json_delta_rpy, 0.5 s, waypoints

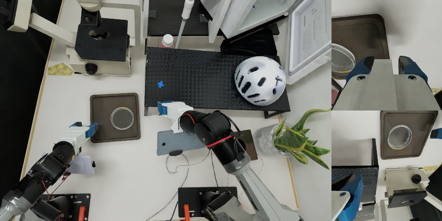R 339 -86 181, 38 26 -89, -17 96 21, 0. L 292 191 56, 45 -9 -89, 6 100 -7, 39. Camera 152 -5 854, 24 -13 -96, -3 -99 13

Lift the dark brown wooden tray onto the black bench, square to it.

{"right": {"position": {"x": 0.1, "y": 0.1, "z": 0.1}}, "left": {"position": {"x": -2.7, "y": -6.8, "z": -50.0}, "rotation": {"roll": -6.9, "pitch": 0.8, "yaw": 8.3}, "grip": 0.28}}
